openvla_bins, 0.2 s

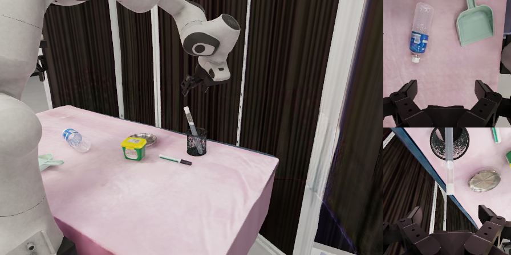R 12 -141 1061, -33 55 77, -83 21 -51, 85. L -636 -182 1059, -2 94 34, -53 28 -80, 85. Camera 521, 0 -93 -37

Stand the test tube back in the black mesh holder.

128 129 128 128 127 127 254 128 128 128 128 128 128 255
